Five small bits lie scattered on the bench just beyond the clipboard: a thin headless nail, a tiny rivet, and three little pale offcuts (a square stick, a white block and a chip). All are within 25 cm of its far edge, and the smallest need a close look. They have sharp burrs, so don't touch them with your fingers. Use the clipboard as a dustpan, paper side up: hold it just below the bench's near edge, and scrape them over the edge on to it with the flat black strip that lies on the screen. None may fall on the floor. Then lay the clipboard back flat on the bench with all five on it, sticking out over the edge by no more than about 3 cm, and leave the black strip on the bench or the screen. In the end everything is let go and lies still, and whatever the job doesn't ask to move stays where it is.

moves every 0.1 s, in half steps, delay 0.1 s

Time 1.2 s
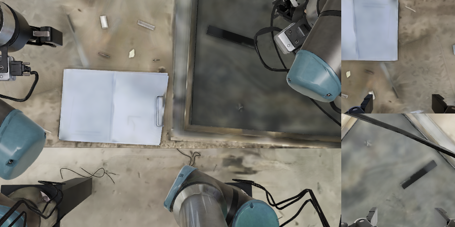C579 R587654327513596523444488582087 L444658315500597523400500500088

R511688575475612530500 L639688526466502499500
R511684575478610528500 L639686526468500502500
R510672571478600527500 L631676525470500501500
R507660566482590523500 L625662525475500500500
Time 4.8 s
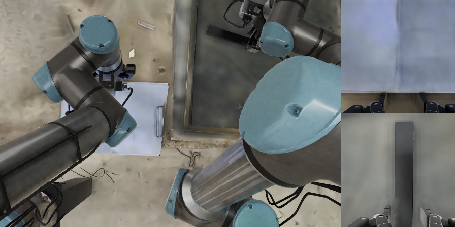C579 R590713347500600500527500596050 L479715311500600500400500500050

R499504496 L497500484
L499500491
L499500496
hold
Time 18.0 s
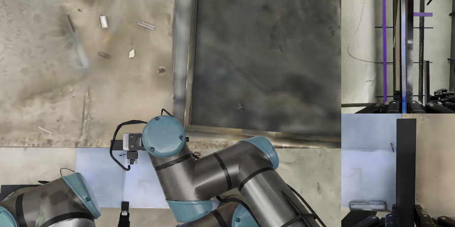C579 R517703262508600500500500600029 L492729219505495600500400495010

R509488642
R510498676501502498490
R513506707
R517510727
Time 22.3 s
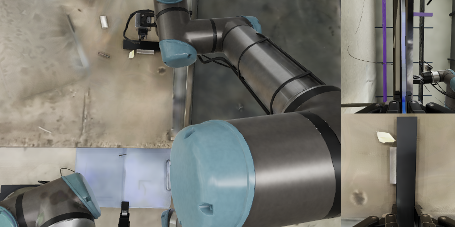C579 R523714337510599499503500600029 L492729219505495600500400495010

R496500343
R496500343500496500490
R496500343
R498500343
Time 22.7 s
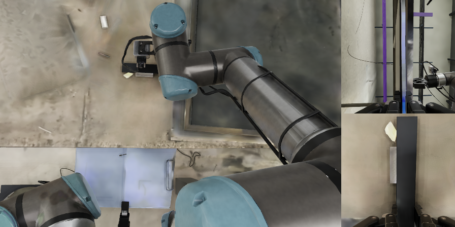C579 R523714318511599499502501600029 L492729219505495600500400495010

R498500343
R498500343501498498490
R498500343
R497500345501496498490
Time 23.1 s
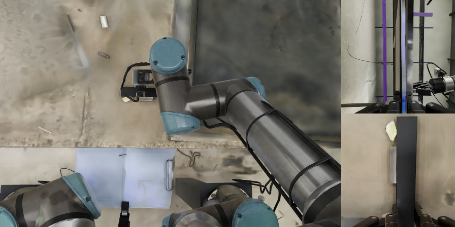C579 R523714299511599499500501600029 L492729219505495600500400495010

R499500346
R500500363
R501500378
R501500397
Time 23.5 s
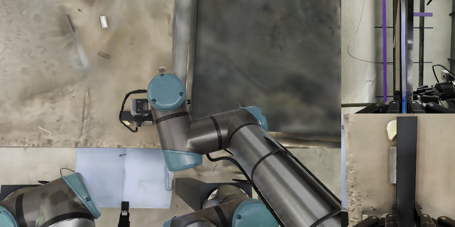C579 R522714281512599500499500600029 L492729219505495600500400495010

R502500412
R501502422
R501502429
R500502430500498500490
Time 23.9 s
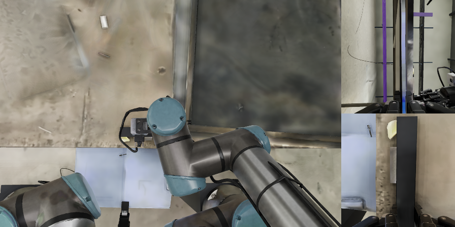C579 R523714270512599500499500600029 L492729219505495600500400495010

R501502433
R501498439
R499496445
R500470462
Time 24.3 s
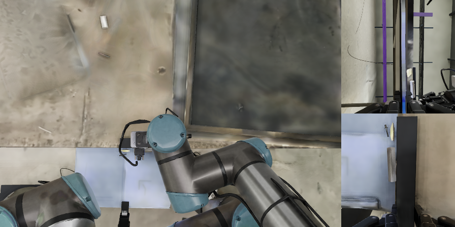C579 R523714262512599500498500600029 L492729219505495600500400495010

R499446477
R496430494
R494420513
R487426533
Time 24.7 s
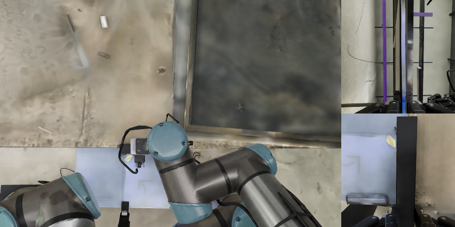C579 R523709259512599500498500600029 L492729219505495600500400495010

R482436553
R474454584500498500490
R467472611
R455488654500496500490
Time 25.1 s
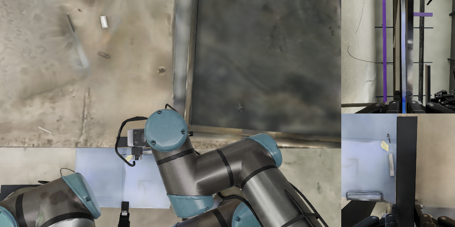C579 R521701265512599500498500600029 L492729219505495600500400495010

R445498688501494498490
R436506717501494498490
R432510735501494498490
R429512744503494499490
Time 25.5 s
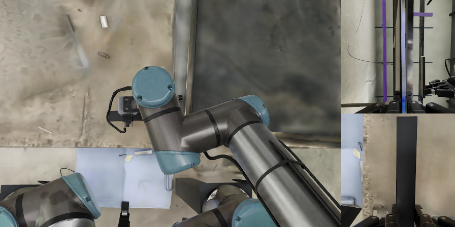C579 R515700285513599500496501600029 L492729219505495600500400495010

R427514748502494501490
R427514750502494501490
R427514750500494500490
R427516748500494500490
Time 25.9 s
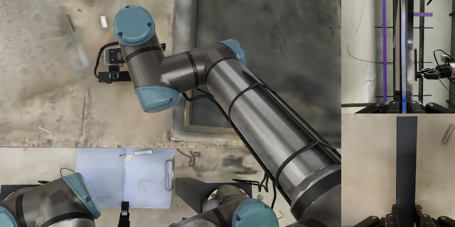C579 R506701315513599501493500600029 L492729219505495600500400495010

R427516748501494498490
R430514740501494498490
R433514731501494498490
R441512702
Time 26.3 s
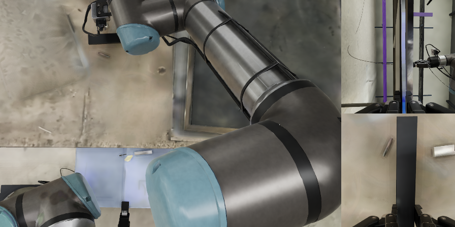C579 R497703345513599501491500600029 L492729219505495600500400495010

R450510675500494500490
R462508633
R471506598
R481504563
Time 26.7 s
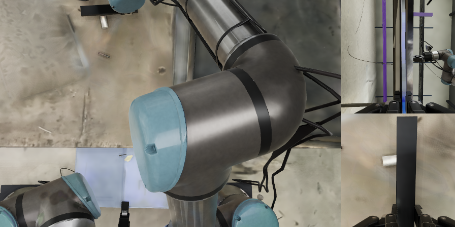C579 R491704367514599502488500599029 L492729219505495600500400495010

R488502536
R494500519
R495500509
R497500503
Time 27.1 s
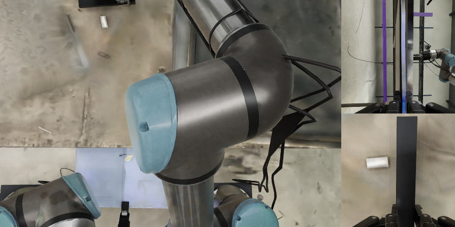C579 R490705372513599502488500599029 L492729219505495600500400495010

hold
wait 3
R503512505500498500490
R507522511501494498490
R507536511501492498490
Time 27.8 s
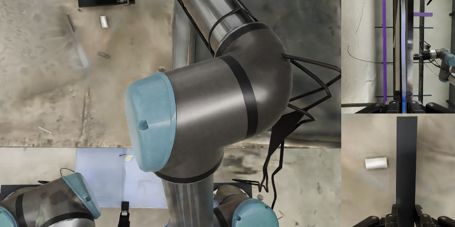C579 R489705373513599502488500599029 L492729219505495600500400495010

R507544511501490498490
R506546506501492498490
R506546502498494499490
R508536484
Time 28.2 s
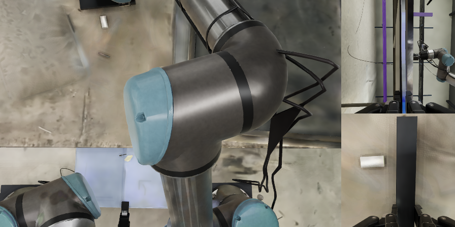C579 R490709374514599502484500599029 L492729219505495600500400495010

R511526468
R514516433501500498490
R519508405
R521502381501502496490
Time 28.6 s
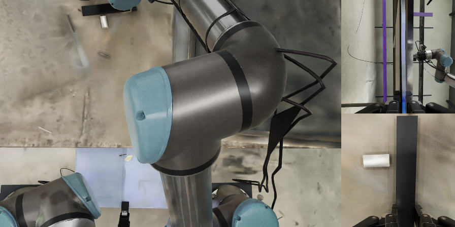C579 R491714371514599502483501599029 L492729219505495600500400495010

R524500367
R525500356501504496490
R524500354
R524498352501506498490
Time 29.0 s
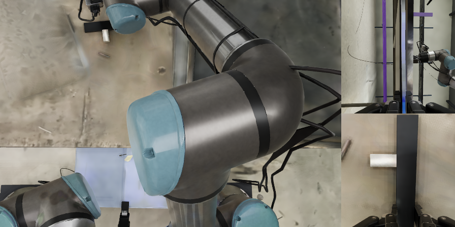C579 R493714356515599502484501599029 L492729219505495600500400495010

R525498350501506498490
R523498350501506498490
R523500350501506498490
R521500349502506501490
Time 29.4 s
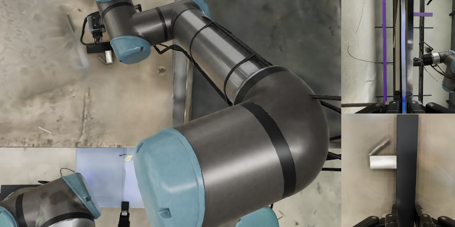C579 R496714338516599501486501599029 L492729219505495600500400495010

R521500351502506501490
R521500351502506501490
R519500350500506500490
R517500350500506500490
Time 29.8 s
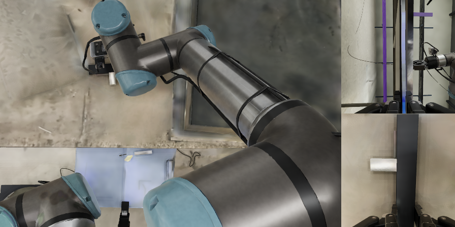C579 R498714320516599502489500599029 L492729219505495600500400495010

R517500350500506500490
R515500349500508500490
R515500349500508500490
R513500348501508498490
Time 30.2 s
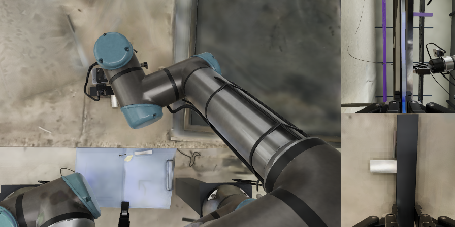C579 R500714302516599501491501600029 L492729219505495600500400495010

R513500348501508498490
R510500358501508498490
R509500366500508500490
R508500387500506500490
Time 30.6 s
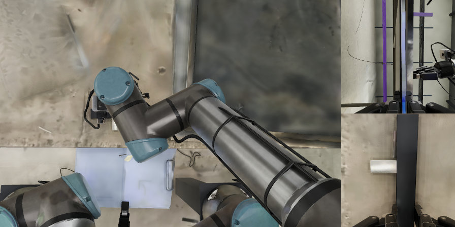C579 R501714284517599500495501600029 L492729219505495600500400495010

R507500403
R506500418
R506500426500504500490
R505500430
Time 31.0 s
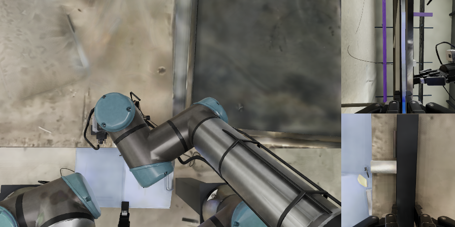C579 R502714272517599500497501600029 L492729219505495600500400495010

R504502432
R503502434501504498490
R503502435
R503492446
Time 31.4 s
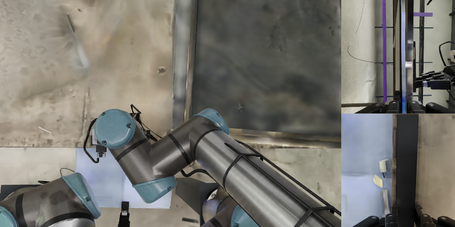C579 R502714264517599500498500600029 L492729219505495600500400495010

R503484459
R505458479
R508434494
R517422518
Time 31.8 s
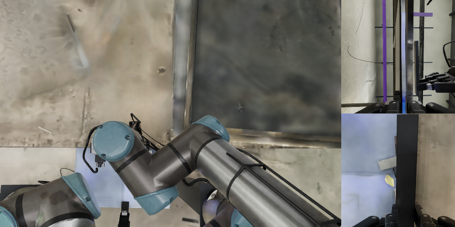C579 R502712259517598500499501600029 L492729219505495600500400495010

R522414541
R525428544
R523442544
R517462531
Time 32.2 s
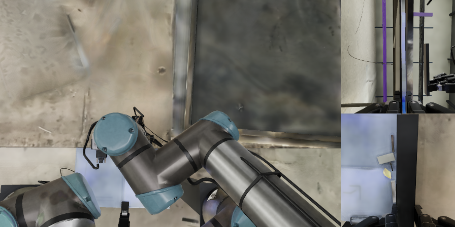C579 R504703262517598500499501600029 L492729219505495600500400495010

R512478521
R506488513
R504494508
R503496503
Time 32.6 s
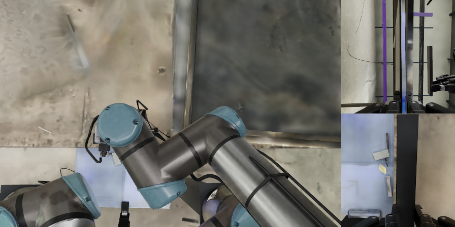C579 R506699265517598500499501600029 L492729219505495600500400495010

R501498503
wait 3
R502500513 L500500494
R503500528 L500500487
R507502568 L501500466
R509502604499500502490 L501502448
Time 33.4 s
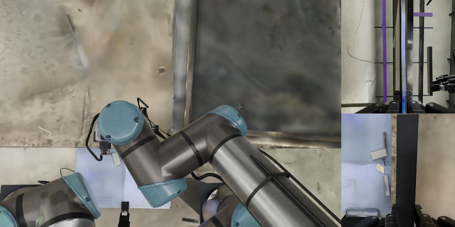C579 R506699267517598500499500600029 L492729218505495600500400495010

R514504648 L500500430
R517504683501500504490 L500500418
R522506706 L501494422
R524506719 L500488430
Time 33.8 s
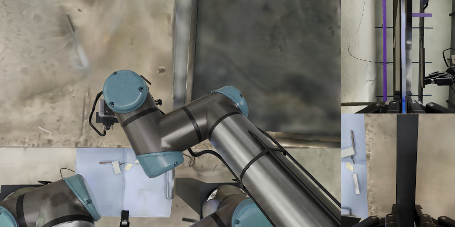C579 R507699283517599500499500600029 L492729211505496600500400496010

R522508710 L500470449
R522508699 L499456464
R519512671499500502490 L499432477
R515516644 L500416487
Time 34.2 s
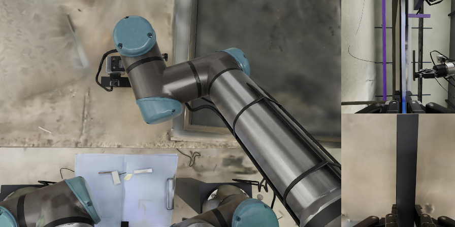C579 R510699311516599500499500600029 L492725204505495600500400495010

R512532614 L500410494
R509544592 L498410499
R506560565 L499424510
R504570546 L497438520
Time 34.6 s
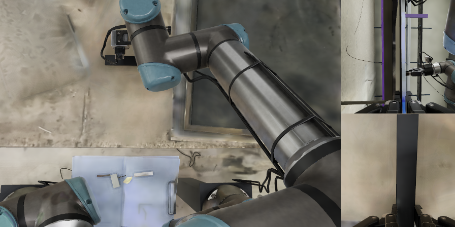C579 R512702323515599500499500600029 L492716203505495600500400495010

R502566526 L497458541
R499558515 L496474562
R500548506 L496486587
R500542500 L496496606500498500490
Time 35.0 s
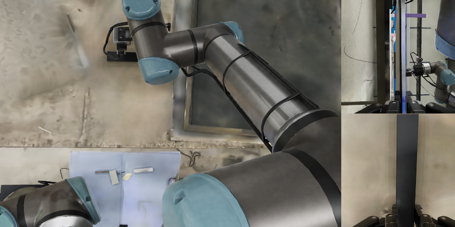C579 R512709328515599501499500600029 L492710207505495600500400495010

R501530498 L495500623
R499522496 L494502631498496499490
R499514496 L492504637
R499510496 L492504638498494499490
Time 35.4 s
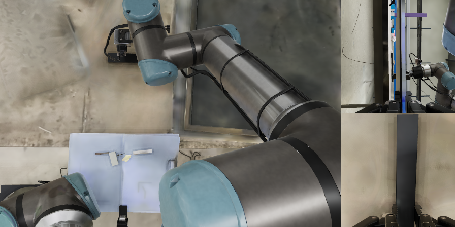C579 R512713328515599501499500600029 L491709221504495600500400495010

R499506496 L492504638
R499506496 L492504638
R499504496 L492504632500496500490
R499504497 L492504624
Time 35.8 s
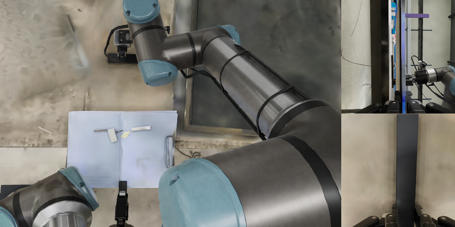C579 R512714328515599500499500600029 L490710238502496600500400496010

L493504609
L494504595
L494506574
L496510556
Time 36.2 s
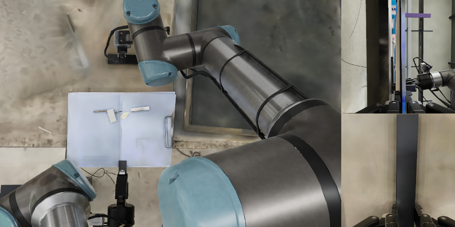C579 R512714328515599500499500600029 L490710251501496600500400496010

L497514539
L497518527
L498518518
L497518514
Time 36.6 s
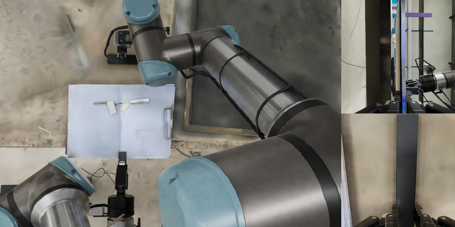C579 R512714328515599500499500600029 L489712256501496600500400496010

L499514510
L500510506
L499506504
hold
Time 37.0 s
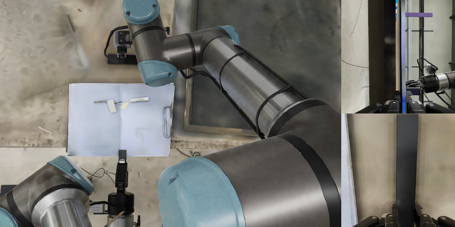C579 R512714328515599500499500600029 L489714258501496600500400496010

hold
hold
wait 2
R500498500499500502521 L500500500500498500540
R500498500499500502521 L500498500500498500540
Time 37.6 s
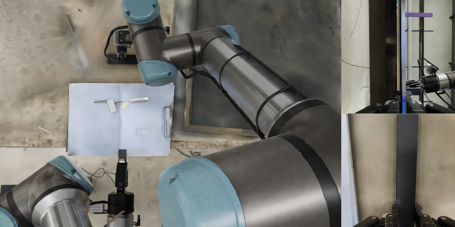C579 R512714328515599500499500600029 L489714258501496600500400496010

R500498500499500502521 L500498500500498500540
R500498500500500500521 L500498500500498500540
R500488500500500500520 L502500488498500499530
R500478500 L501502477498500499515
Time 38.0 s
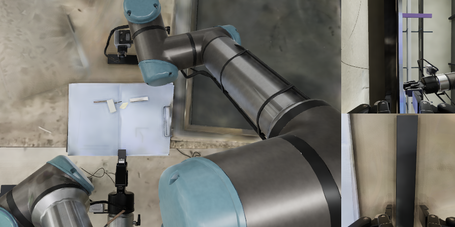C579 R512714328514599500499500600048 L489714258500495600500400495043

R499444496 L503502448
R498416493501500503500 L503502423
R496388482500500506500 L501500408
R494368475500500513500 L501500403
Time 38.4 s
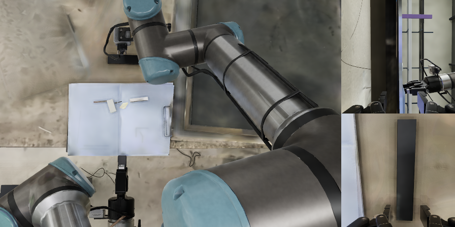C579 R512708327514599500499500600049 L489714253500496600500400496050

R490358461501500517500 L500500418
R489352452500500519500 L501500435
R487364451500500519500 L500500456
R488378454501500517500 L501500473
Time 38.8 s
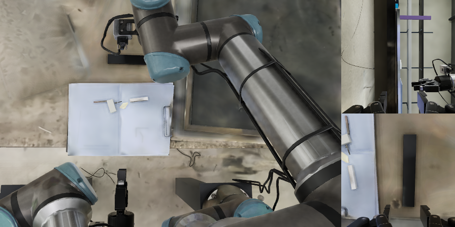C579 R511691323508600500499500600049 L489714243500496600500400496050

R489406463499500515500 L501500485
R493430470501500511500 L501500492
R494456481500500506500 L501502496
R497474489
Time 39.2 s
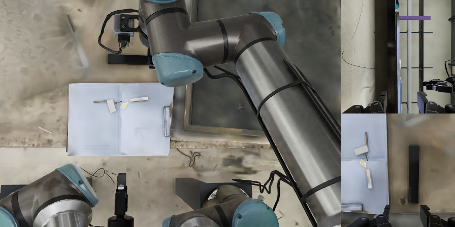C579 R510679319501600500499500600049 L489714241500496600500400496050

R497486495
R499494497
hold
hold
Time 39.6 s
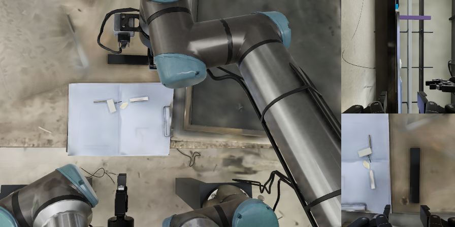C579 R509676318500600500499500600049 L489714240500496600500400496050

hold
hold
hold
hold
